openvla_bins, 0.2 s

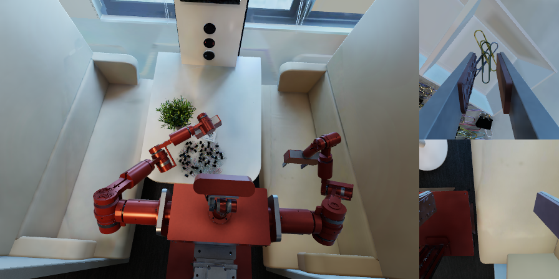R 456 144 1186, -2 41 91, 100 8 -2, 94. L 4 -36 1334, 13 24 96, 86 -51 1, 19. Camera 1201, 2 -45 -89

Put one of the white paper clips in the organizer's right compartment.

128 128 128 128 128 128 255 128 127 110 125 124 122 46
